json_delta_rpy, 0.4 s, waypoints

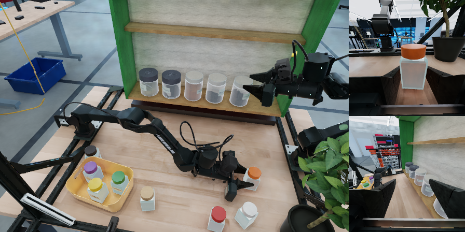R 49 -192 338, 37 91 -18, 93 -37 0, 73. L -127 -247 39, -1 -99 -11, -100 1 0, 45. Camera -593 -34 717, 74 11 -66, 16 -99 1

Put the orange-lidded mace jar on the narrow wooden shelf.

{"right": {"position": {"x": -11.2, "y": 5.8, "z": -3.5}, "rotation": {"roll": -1.3, "pitch": 0.3, "yaw": 1.1}}, "left": {"position": {"x": 0.7, "y": 0.1, "z": 12.0}, "rotation": {"roll": 0.0, "pitch": -0.1, "yaw": -0.1}, "grip": 0.32}}
